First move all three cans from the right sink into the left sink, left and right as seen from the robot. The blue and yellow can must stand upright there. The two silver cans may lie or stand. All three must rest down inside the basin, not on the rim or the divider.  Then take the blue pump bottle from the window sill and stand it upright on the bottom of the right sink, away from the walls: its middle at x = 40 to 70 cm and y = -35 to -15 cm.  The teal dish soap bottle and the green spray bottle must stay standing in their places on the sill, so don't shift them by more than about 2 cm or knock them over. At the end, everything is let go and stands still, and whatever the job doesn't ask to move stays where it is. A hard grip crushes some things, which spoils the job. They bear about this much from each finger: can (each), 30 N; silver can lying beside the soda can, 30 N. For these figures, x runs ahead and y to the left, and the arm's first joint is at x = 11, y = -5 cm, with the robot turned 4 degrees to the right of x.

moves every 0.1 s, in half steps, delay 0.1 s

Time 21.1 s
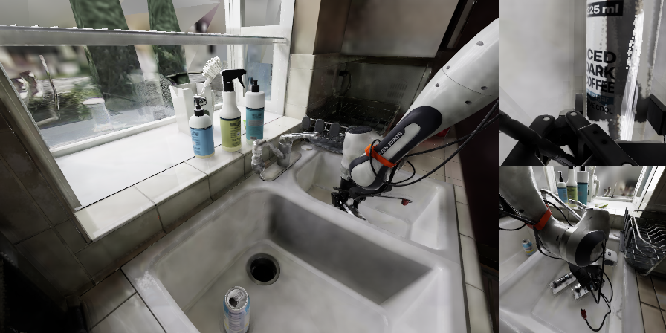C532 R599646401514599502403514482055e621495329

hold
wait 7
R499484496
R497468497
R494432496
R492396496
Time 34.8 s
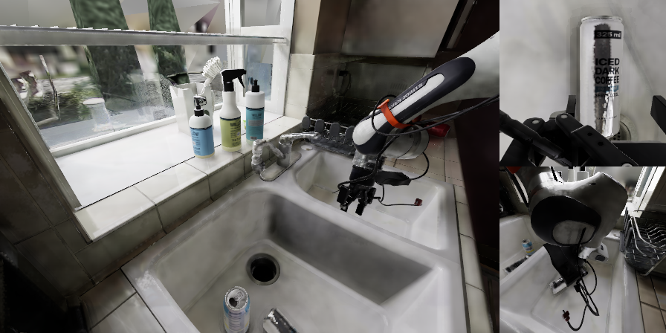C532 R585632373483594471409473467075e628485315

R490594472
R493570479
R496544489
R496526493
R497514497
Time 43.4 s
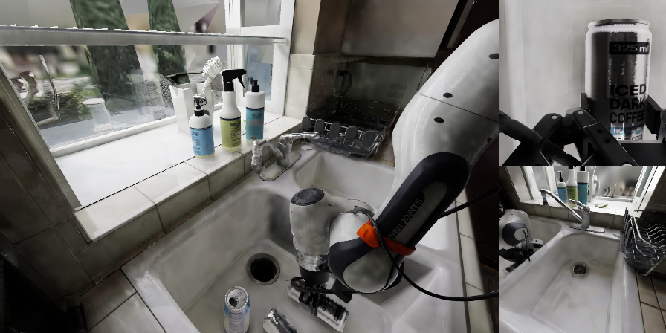C532 R547655319518597484437499423053e600497313

R491514503
R492512503
R496506501
hold
hold
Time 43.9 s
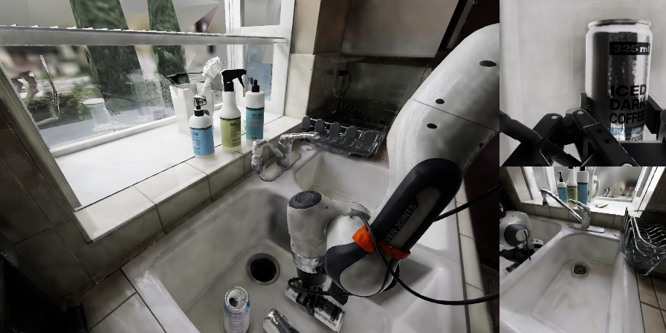C532 R546657319518597485437500423053e599498312

hold
hold
R502500499500500500523
R502498499500500500523
R502498499500500500520
R500496500500500500512
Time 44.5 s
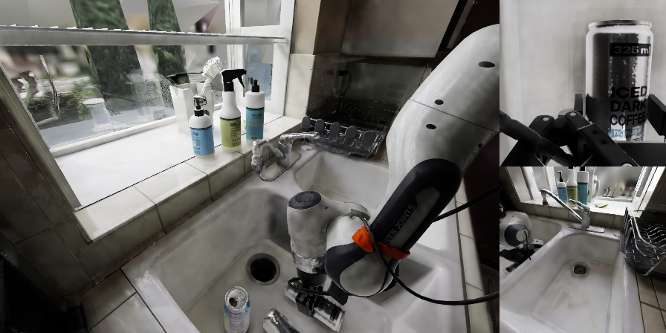C532 R546658319518597485437500423072e599498312

R495474504
R492454507
R482408517503500501500
R475366521503502503500
R465328529507504508500
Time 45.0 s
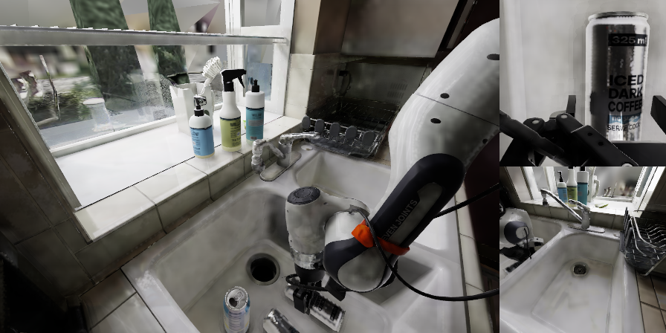C532 R543653322517598487437501423075e601496311

R460308532509506514500
R459302535510508518500
R459306535513510519500
R459312535513510521500
R458316533515510520500
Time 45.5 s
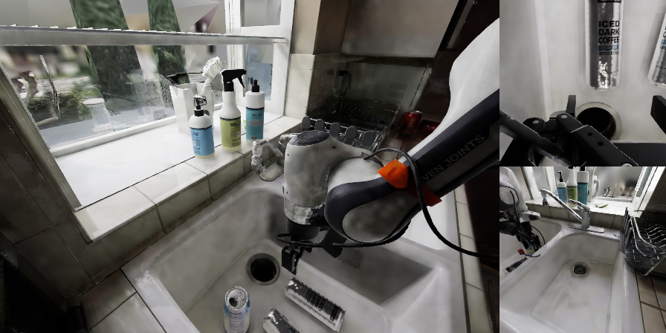C532 R531618333504600498434502425075e617484300

R456320532516512522500
R455322534518512523500
R455324536518512523474
R456326538522512522474
R458326544524512521477
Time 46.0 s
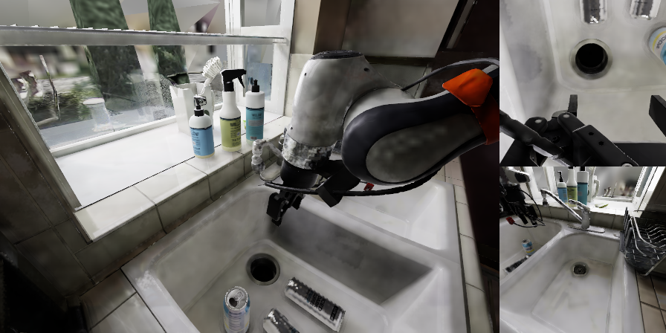C532 R519585341486598513428499430063e629478290

R458328546526512521486
R457330548526512521500
R456332551528512520500
R444342559527512518500
R432352567527512516500
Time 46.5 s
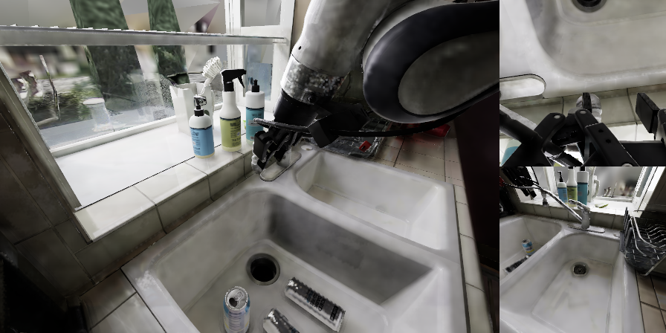C532 R508553352471590532424499436049e633477286

R412372583524510515500
R392392593522510516500
R375418605519510513500
R361436614516508511500
R365450607514508510500
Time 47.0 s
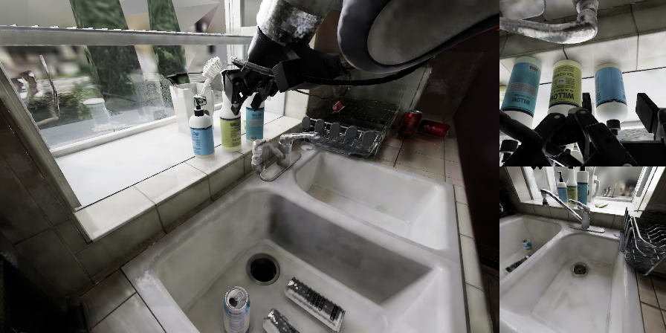C532 R493532366464580548420500440049e628479291

R373458600509506508500
R398466574506504504500
R419472555
R447478531
R468484513
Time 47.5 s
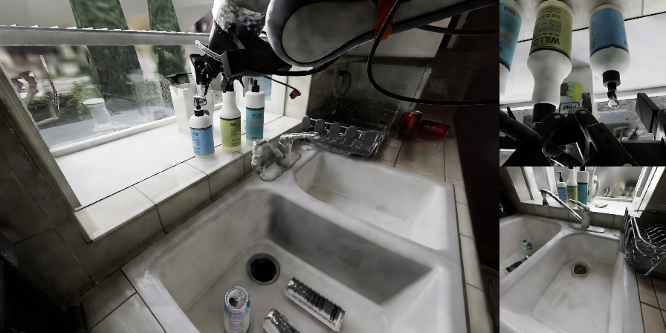C532 R474526383461574555418500443049e612487304

R484488501
R492492496
R496494495
R498494494
R499496496
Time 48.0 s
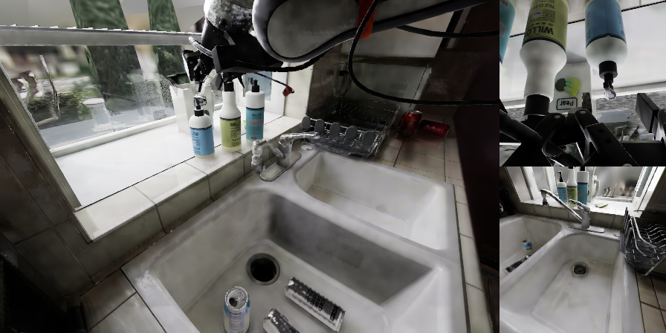C532 R473525384462574555418499443049e608489306

R497498497
hold
hold
hold
hold
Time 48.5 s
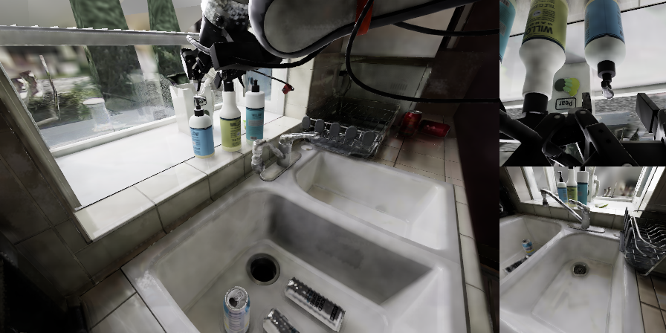C532 R472525383462575555418501443049e608490306

hold
hold
R492518503501502502508
R484534508501502502508
R469562527501502502506
R457580546
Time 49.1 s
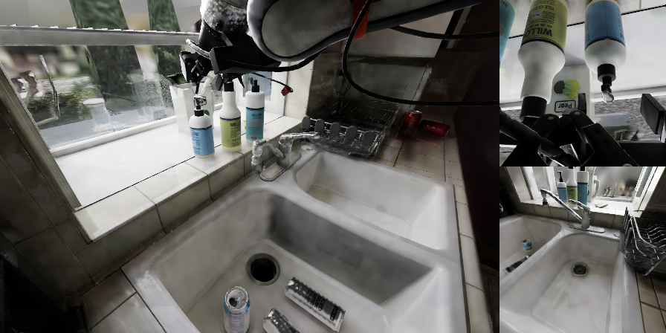C532 R471528384463576554418502442057e606491308

R450580557
R448574560503502508500
R457552548503502508500
R466532537503502508500
R475512525503502508500
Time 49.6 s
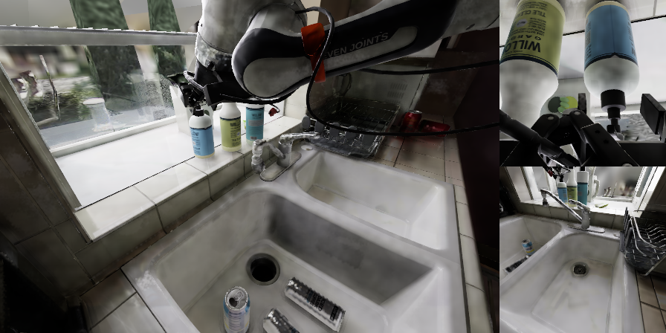C532 R466542392464576553419502442057e600497313

R480500517503502508500
R485496511504502507500
R488494508504502505500
R489494506504502505500
R491496505504502505500
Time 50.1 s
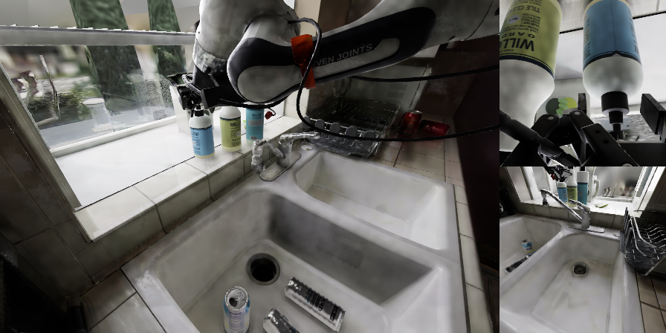C532 R464544394463576553418501442057e598500314

R493496504504502505500
R493496504504502505500
R495498504
R497500503
R498500501501502502460
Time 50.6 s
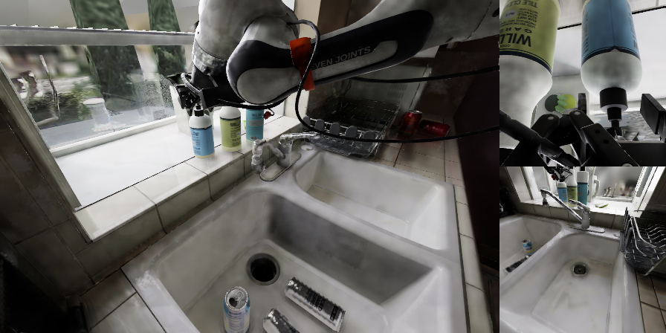C532 R463543394462575555418501443057e597500314

R500500500500502500460
R502500499500500500460
R502500499500500500461
R502500499500500500469
R502500499500500500478
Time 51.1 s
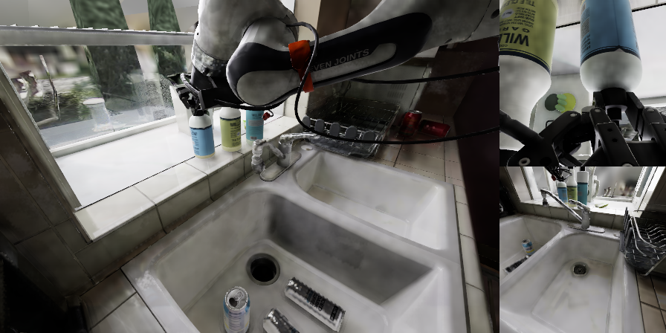C532 R462543394462574555418500443027e597501314

R502500499500500500479
R502500499500500500479
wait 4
R502484499
R502468499
R505430496
R510394492
R521372482
R530364469
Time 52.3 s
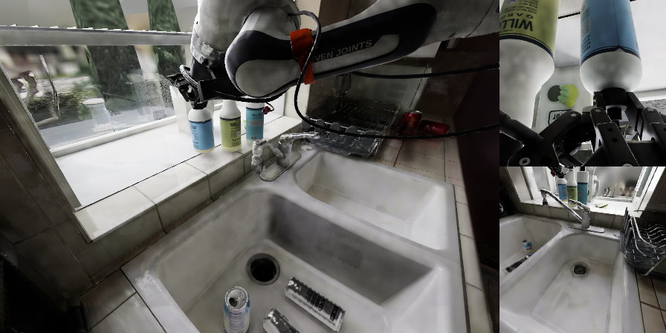C532 R463534395462573557417500445027e598500313

R531388466495496497490
R527412468494494496490
R517448475494494496490
R509474482494494496490
R503488484494494496490
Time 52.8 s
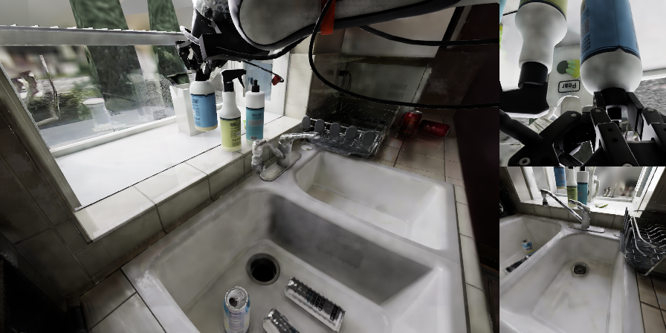C532 R467520392462572558416500445027e600496311

R502492487494494496490
R500490487495494497490
R501488489495494497490
R500490494
R501494496
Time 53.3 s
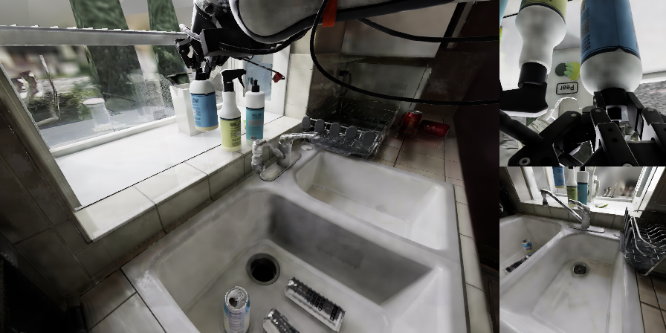C532 R467519390462574555418500443027e600496311

hold
hold
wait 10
R516492490
R533488480
R573476459
